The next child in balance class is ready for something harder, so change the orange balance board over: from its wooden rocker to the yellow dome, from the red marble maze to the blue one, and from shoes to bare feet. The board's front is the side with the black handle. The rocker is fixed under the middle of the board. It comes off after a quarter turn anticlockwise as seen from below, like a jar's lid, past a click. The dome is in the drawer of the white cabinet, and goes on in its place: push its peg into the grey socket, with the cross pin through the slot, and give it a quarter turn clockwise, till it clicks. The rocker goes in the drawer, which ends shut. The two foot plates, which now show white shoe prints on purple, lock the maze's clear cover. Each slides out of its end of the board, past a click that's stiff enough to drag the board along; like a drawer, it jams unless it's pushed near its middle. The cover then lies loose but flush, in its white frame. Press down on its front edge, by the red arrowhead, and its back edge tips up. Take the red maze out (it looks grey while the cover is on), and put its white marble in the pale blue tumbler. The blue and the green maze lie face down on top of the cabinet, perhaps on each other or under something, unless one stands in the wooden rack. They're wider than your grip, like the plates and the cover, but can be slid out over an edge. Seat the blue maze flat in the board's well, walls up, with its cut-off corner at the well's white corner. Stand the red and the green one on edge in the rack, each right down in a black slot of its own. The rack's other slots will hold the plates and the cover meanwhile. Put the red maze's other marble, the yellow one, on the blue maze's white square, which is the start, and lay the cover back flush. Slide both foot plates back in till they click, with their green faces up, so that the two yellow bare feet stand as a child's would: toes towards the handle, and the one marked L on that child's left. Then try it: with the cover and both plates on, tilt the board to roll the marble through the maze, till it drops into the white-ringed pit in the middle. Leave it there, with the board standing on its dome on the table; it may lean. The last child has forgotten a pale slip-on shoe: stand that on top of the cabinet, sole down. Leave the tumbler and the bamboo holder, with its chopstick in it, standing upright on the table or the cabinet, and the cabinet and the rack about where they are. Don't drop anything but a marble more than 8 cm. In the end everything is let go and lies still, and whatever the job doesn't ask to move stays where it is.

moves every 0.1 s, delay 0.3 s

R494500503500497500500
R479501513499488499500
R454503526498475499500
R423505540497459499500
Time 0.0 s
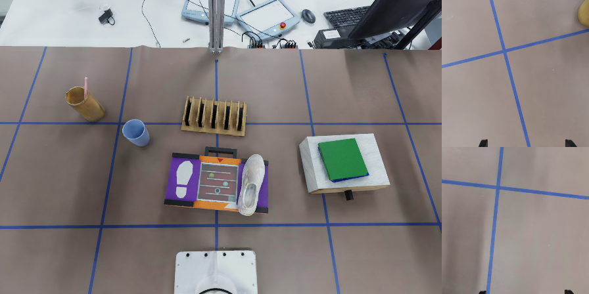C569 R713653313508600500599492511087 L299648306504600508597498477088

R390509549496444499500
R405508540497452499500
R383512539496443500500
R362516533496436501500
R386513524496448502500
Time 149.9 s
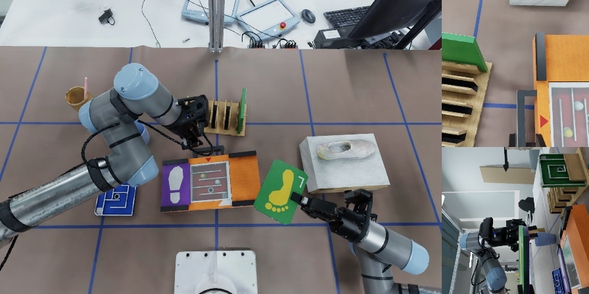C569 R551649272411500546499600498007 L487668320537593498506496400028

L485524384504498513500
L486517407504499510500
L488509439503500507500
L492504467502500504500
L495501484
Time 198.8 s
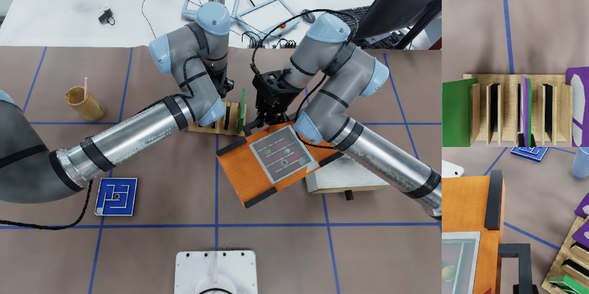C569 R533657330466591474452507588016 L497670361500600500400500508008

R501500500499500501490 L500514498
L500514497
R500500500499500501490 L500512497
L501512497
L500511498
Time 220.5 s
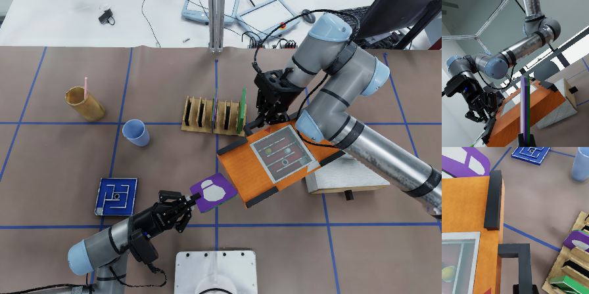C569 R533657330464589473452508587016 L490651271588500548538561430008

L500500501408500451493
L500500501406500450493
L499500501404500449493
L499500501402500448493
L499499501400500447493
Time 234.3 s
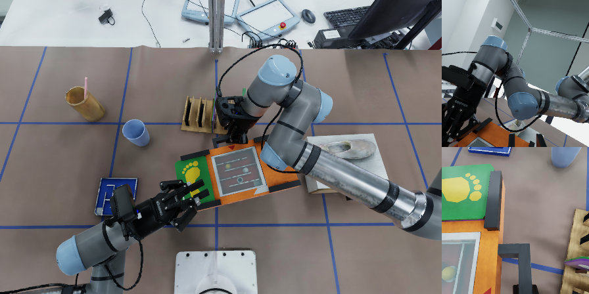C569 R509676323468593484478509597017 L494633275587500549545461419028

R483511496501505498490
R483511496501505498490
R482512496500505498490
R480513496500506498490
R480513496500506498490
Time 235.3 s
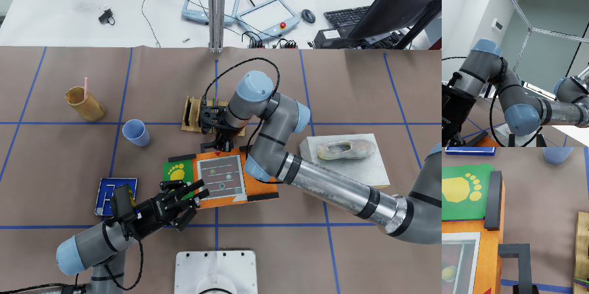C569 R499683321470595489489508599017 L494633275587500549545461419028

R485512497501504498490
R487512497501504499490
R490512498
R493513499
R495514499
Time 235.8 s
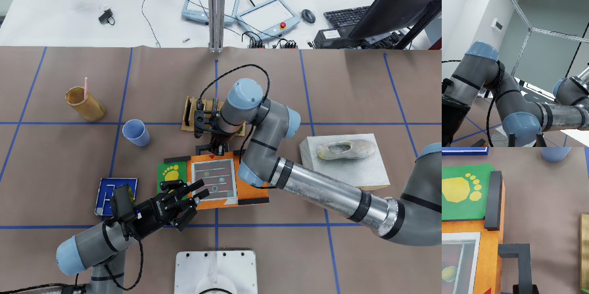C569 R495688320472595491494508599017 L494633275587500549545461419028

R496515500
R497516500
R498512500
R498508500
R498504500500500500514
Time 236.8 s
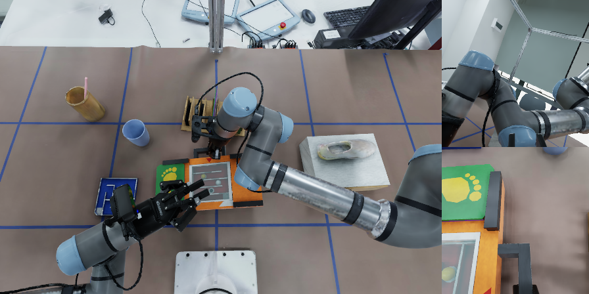C569 R493694319472596492496507600017 L494633275587500549545461419028

hold
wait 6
R506482502
R511465503
R516448505500500500505
R520437507500500500505
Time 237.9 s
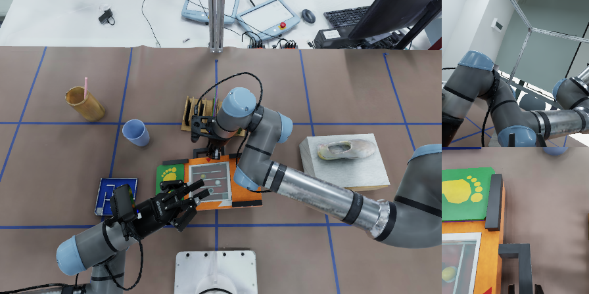C569 R492694319472596492496507600027 L494633275587500549545461419028

R522431507500500500513
R523428507500500500513
R518445505500500500510
R513462503500500500508
R508478502
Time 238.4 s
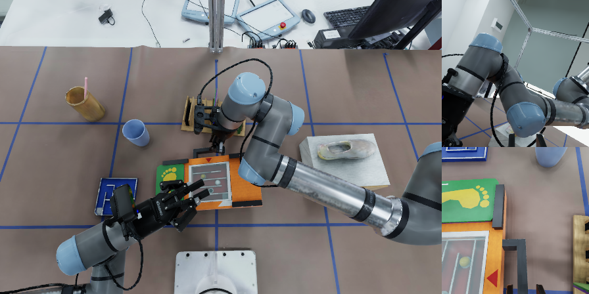C569 R496679320472596491496508600031 L494633275587500549545461419028

R505489501
R503495501
R502497501
hold
hold
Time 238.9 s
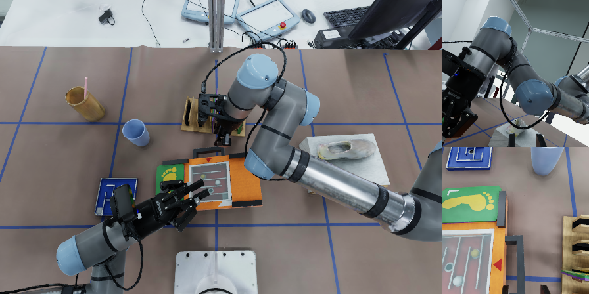C569 R500668321472596491496508600040 L494633275587500549545461419028

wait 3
R499501501
R499502504499504499500
R498502509498509498500
R497503515497516496500
R495502521496523495500
R495503527495530493500
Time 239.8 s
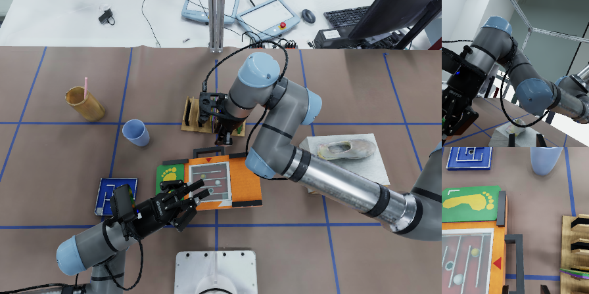C569 R500668322472596491496508600040 L494633275587500549545461419028

R495503532494536492500
R495502537493541491500
R495501540493545490500
R495500543493548490500
R495498544493551489500
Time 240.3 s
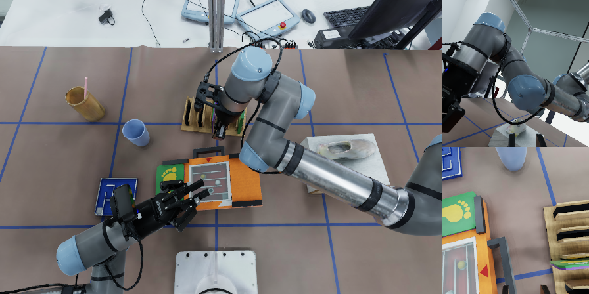C569 R499669327475597493517511598040 L494633275587500549545461419028

R496497544494553489500
R496495544495554490500
R497493543496554490500
R498492542497553490500
R499491540497551491500
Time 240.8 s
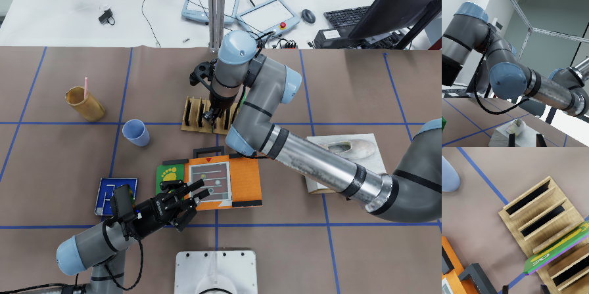C569 R498669339483599496562514577040 L494633275587500549545461419028

R500490537498548492500
R500489533499544492500
R501490529500539493500
R501490524500533494500
R500492519500527495500
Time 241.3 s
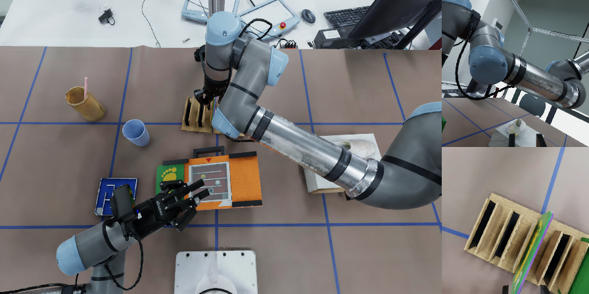C569 R497667353493600499596507528040 L494633275587500549545461419028

R500493514500520497500
R500495509500513498500
R500497505500507499500
R499498503500504499500
R499498502
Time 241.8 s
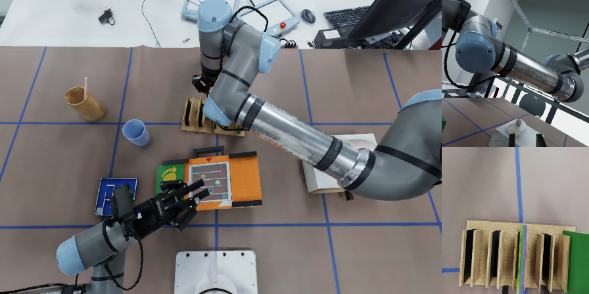C569 R497665359499600500600501497040 L494633275587500549545461419028

R499498501
hold
hold
hold
hold
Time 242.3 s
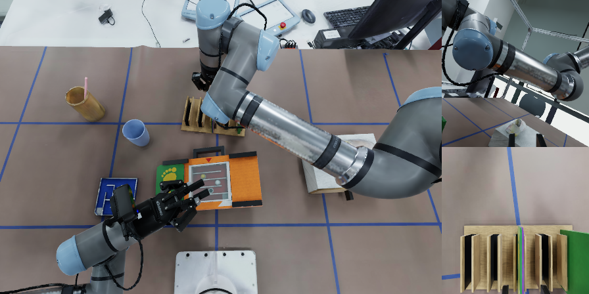C569 R497664361500600500600500490040 L494633275587500549545461419028

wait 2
R500507500
R500513500
R500518500
R500523499
R500526498
R501526499
R501527499
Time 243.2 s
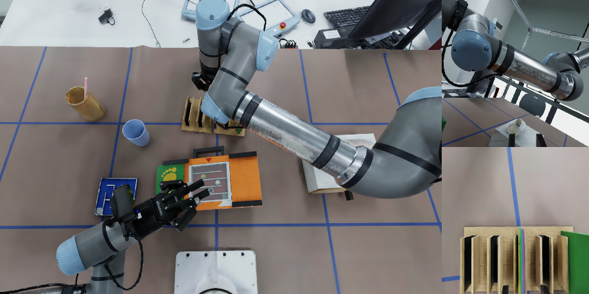C569 R497665361500600500600500490040 L494633275587500549545461419028

R501528499
R501528498
R501528498
R501528498
R501527498
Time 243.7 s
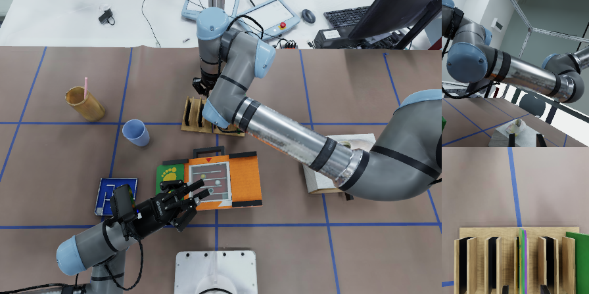C569 R497672361500600500600500490040 L494633275587500549545461419028

R501521498
R500515498
R500509498500500500460
R499506498500500500460
R499504498500500500460
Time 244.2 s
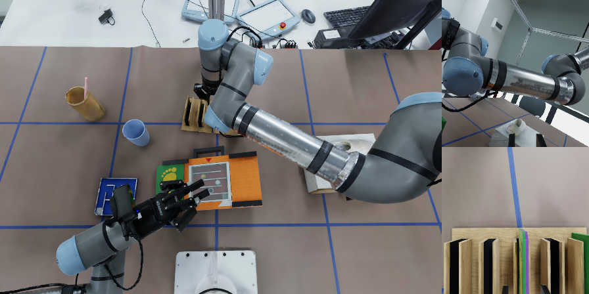C569 R498680361500600500600500490040 L494633275587500549545461419028

R499503498
R499502498500500500470
R500501499500500500484
R500501499500500500493
R500501499500500500493
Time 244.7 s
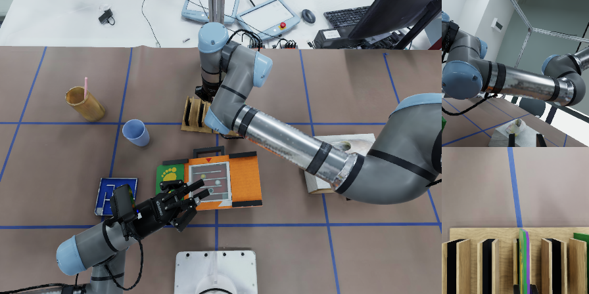C569 R497681361500600501600500490011 L494633275587500549545461419028

R500501499500500500493
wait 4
R501492499
R501483499
R501474499
R501466500
R503462502
R502461502
R502452502
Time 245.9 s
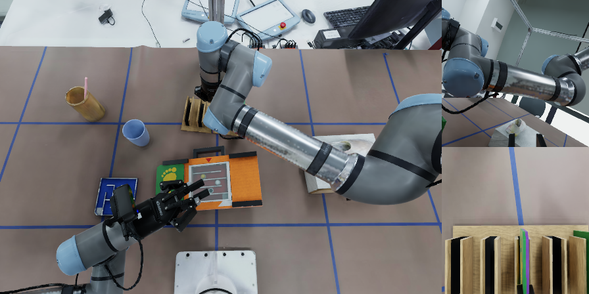C569 R497680360500600501600500490007 L494633275587500549545461419028

R502443502
R502452502
R501463502
R500476502
R500486502
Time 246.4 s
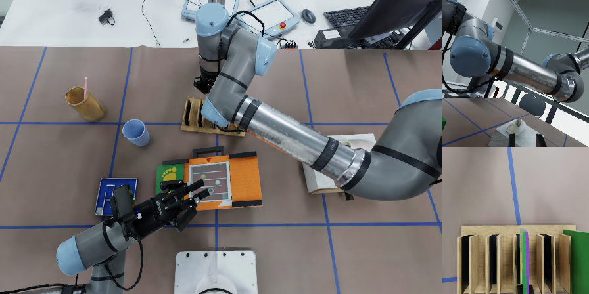C569 R497667360500600500600500490007 L494633275587500549545461419028

R500492501
R500497501
hold
R500503500
R500504500
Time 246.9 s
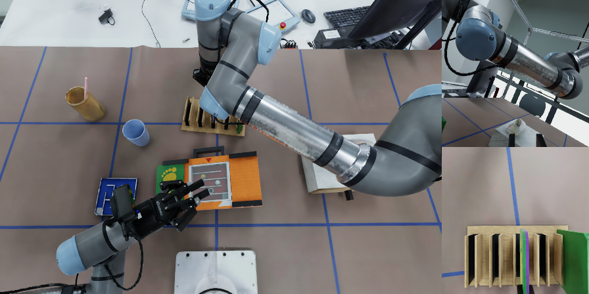C569 R497659361500600501600500490007 L494633275587500549545461419028

R500504500
R500504500
R500504499
R500503499
R500502499
hold
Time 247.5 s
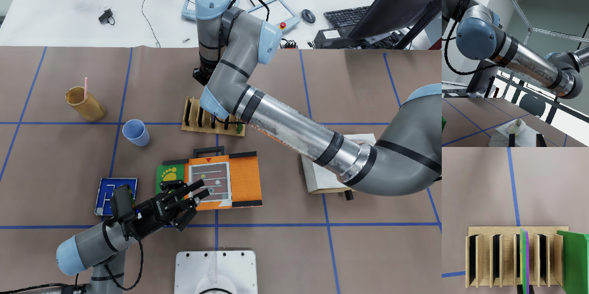C569 R497658361500600501600500490007 L494633275587500549545461419028

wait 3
R501500499501499501493
R504501495503498503493
R508501489506496505493
R513500481509494508493
R518497473512492511493
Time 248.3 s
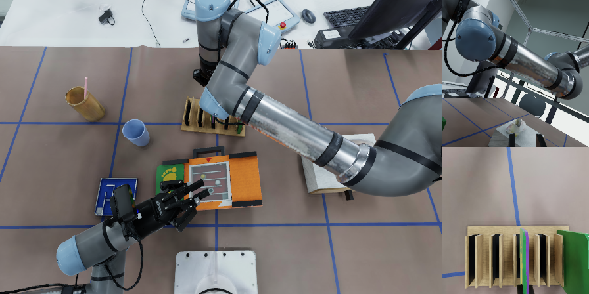C569 R497659361500600501600500490007 L494633275587500549545461419028

R523490463515491514493
R527482455517490517493
R530472448518490518493
R531464444517490519493
R531458444516491518493
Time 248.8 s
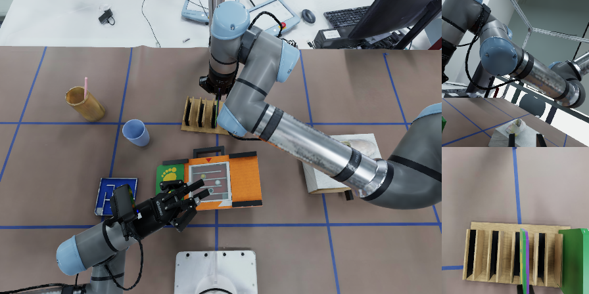C569 R502659355491599510599510497007 L494633275587500549545461419028

R527458450513493515493
R521465460510495512493
R514475473506497508493
R508484484504498505493
R504491492502499503493
